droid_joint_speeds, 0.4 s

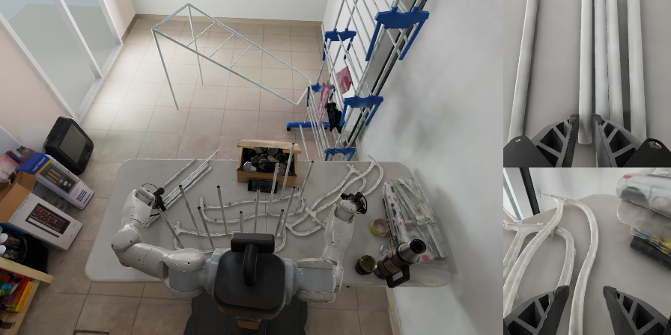R joints -76 -69 104 -72 31 30 -27, 518 -553 75, 62 -56 -55, -67 -74 0, 36. L joints 47 -25 -25 -54 -33 19 -37, 464 521 16, 41 -7 -91, -57 -80 -19, 11. Camera -193 -2 1379, 56 2 -83, 6 -100 1

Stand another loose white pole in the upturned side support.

[0.00, 0.00, 0.00, 0.00, 0.00, 0.00, 0.00, 0.56, 0.03, 0.06, -0.01, -0.14, -0.10, 0.11, -0.09, 1.00]
